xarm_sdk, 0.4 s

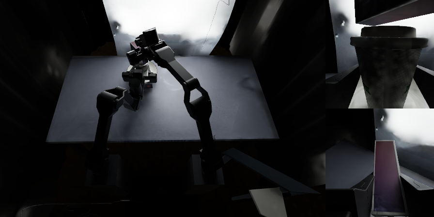R 529 78 233, 68 48 -56, 56 -83 -2, 27. L 534 84 115, 99 -6 10, -7 -100 2, 73. Camera -182 -18 906, 49 -2 -87, -1 -100 2
right.set_servo_cartesian([529.0, 77.8, 232.9, -177.5, -55.9, 32.0])
right.set_gripper_position(265)
left.set_servo_cartesian([534.2, 84.1, 114.7, 12.1, -84.4, 164.2])
left.set_gripper_position(724)

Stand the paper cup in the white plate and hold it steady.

right.set_servo_cartesian([528.8, 77.8, 224.6, -177.2, -56.7, 31.8])
right.set_gripper_position(199)
left.set_servo_cartesian([534.1, 84.1, 115.0, 12.2, -84.4, 164.1])
left.set_gripper_position(711)
